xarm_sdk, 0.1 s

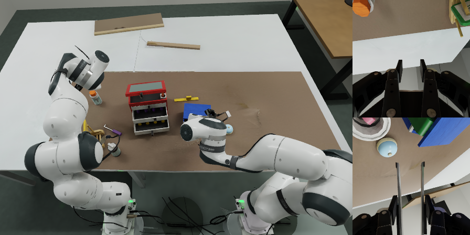R 387 -180 224, 55 -56 -62, 83 42 35, 44. L 546 614 279, 4 68 -73, -99 13 7, 33. Camera -143 49 1130, 51 0 -86, 0 -100 -1
right.set_servo_cartesian([386.8, -179.6, 223.5, 150.1, 44.6, 95.1])
right.set_gripper_position(431)
left.set_servo_cartesian([546.3, 614.2, 278.9, 174.2, 42.5, -101.7])
left.set_gripper_position(325)

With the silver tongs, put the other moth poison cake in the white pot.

right.set_servo_cartesian([419.2, -184.9, 233.8, 148.2, 28.7, 81.4])
left.set_servo_cartesian([546.4, 614.2, 278.9, 174.2, 42.5, -101.6])
left.set_gripper_position(328)
